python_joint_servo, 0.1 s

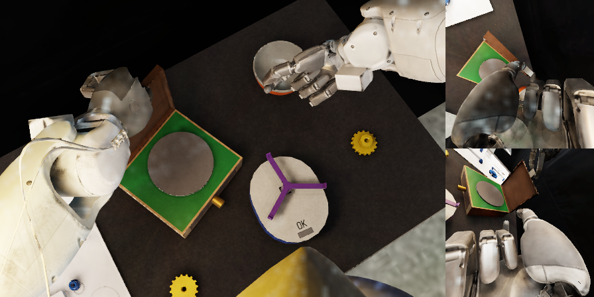R joints 130 -34 -86 83 54 29 -20, 487 -221 202, 10 98 -18, 2 18 98, 33, tips -45 -73 196, -41 -115 199, -22 -78 99, -2 -81 93, 16 -87 81. L joints 117 -29 -30 90 -131 7 7, 562 35 266, 59 16 -79, 43 -89 13, 24, tips -42 80 189, -43 122 197, -20 79 100, 0 81 94, 18 85 83. Camera 222 31 955, 26 -15 -95, -50 -86 0
right.servo_j([2.269, -0.588, -1.503, 1.447, 0.939, 0.514, -0.354])
right.gripper.move(0.033)
right.move_thumb(-0.045, -0.073, 0.196)
right.move_index(-0.041, -0.115, 0.199)
right.move_middle(-0.022, -0.078, 0.099)
right.move_ring(-0.002, -0.081, 0.093)
right.move_little(0.016, -0.087, 0.081)
left.servo_j([2.040, -0.506, -0.530, 1.567, -2.286, 0.118, 0.122])
left.gripper.move(0.024)
left.move_thumb(-0.042, 0.080, 0.189)
left.move_index(-0.043, 0.122, 0.197)
left.move_middle(-0.020, 0.079, 0.100)
left.move_ring(0.000, 0.081, 0.094)
left.move_little(0.018, 0.085, 0.083)

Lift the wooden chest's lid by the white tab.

right.gripper.move(0.035)
right.move_index(-0.041, -0.114, 0.199)
left.servo_j([2.070, -0.476, -0.594, 1.539, -2.254, 0.077, 0.091])
left.gripper.move(0.018)
left.move_index(-0.043, 0.121, 0.197)
